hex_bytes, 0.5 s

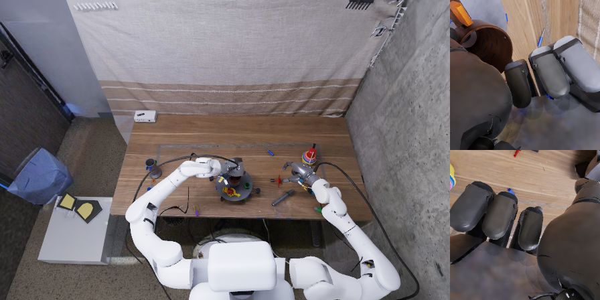R 290 1193 602, -45 89 8, -27 -5 -96, 57, tips -56 -131 234, -55 -198 235, -22 -142 136, 2 -144 130, 17 -149 127. L 23 1215 624, -22 87 44, 88 -1 47, 69, tips -81 131 216, -82 214 216, -40 150 120, -16 154 117, 1 158 112. Camera 1402, -1 84 54, 100 2 0

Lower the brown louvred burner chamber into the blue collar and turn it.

8008008008008008005F7800800800800800800800800800800800800800800800802826800669805AAEBAB800800800800800800800800800800800800800800800
